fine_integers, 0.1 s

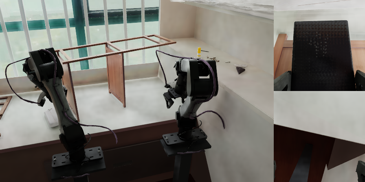R 170 -266 114, 22 5 -97, 21 -98 0, 89. L 390 304 101, 10 -52 -85, 96 27 -5, 72. Camera -728 187 728, 85 -23 -48, -26 -96 0
17007,-26618,11377,-30776,-3282,-3579,8920,38961,30402,10122,16111,21447,-5125,7174

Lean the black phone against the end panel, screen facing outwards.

17025,-26611,11384,-30774,-3291,-3586,8960,39372,30293,9332,15970,21205,-4775,3085
